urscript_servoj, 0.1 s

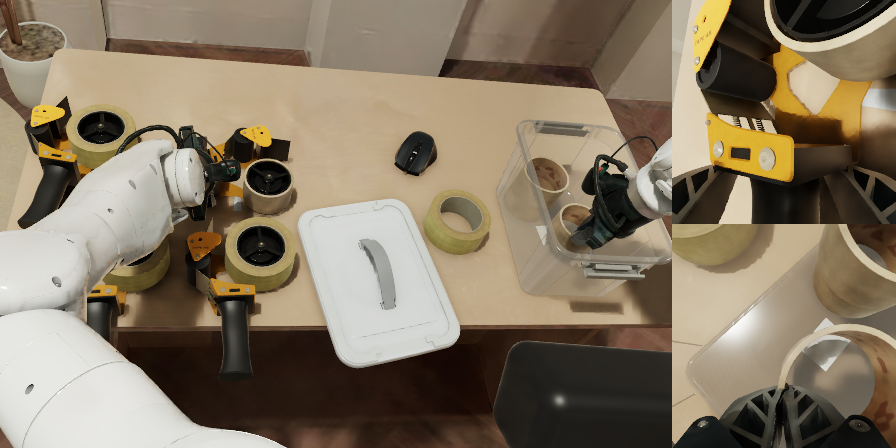R joints 11 -56 -64 -50 83 16 47, 541 -343 75, 15 20 -97, 79 -62 -1, 4. L joints 24 -46 5 -59 -19 9 -15, 636 292 30, 67 -14 -73, -74 -22 -64, 53. Camera -33 203 853, 57 -14 -81, 0 -99 17
servoj([0.1866, -0.9754, -1.1250, -0.8745, 1.4553, 0.2877, 0.8270]) # right
rq_move(244) # right
servoj([0.4232, -0.8013, 0.0867, -1.0241, -0.3347, 0.1650, -0.2647]) # left
rq_move(97) # left

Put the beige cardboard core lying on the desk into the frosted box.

servoj([0.1585, -0.9844, -1.1190, -0.8525, 1.4603, 0.2778, 0.8207]) # right
rq_move(255) # right
